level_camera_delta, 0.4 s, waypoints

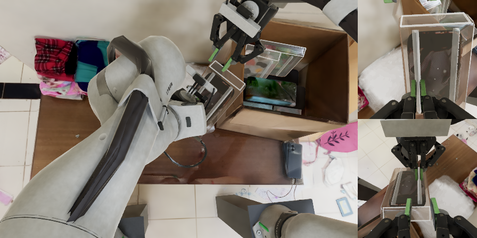R 130 567 270, -41 77 -50, -77 0 63, 36. L 72 660 198, 40 78 48, 77 0 -64, 10. Camera 1129, 5 98 21, 100 -5 0

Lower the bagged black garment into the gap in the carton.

R489536484497502504501 L500500500500500500490
